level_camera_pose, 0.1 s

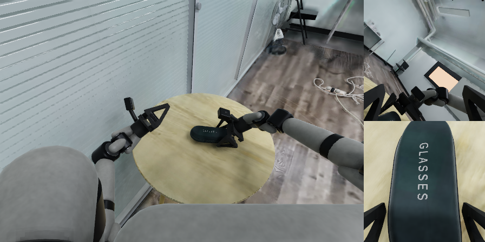R 153 581 474, -70 71 6, 10 2 99, 90. L -55 416 467, 78 -41 48, 8 -70 -71, 89. Base. Camera 610, 0 72 70, 100 0 0
R538645369430571506510502599090 L486604367578459548508430429089 B500500500

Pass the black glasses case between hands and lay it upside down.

R538645369430571506510502599084
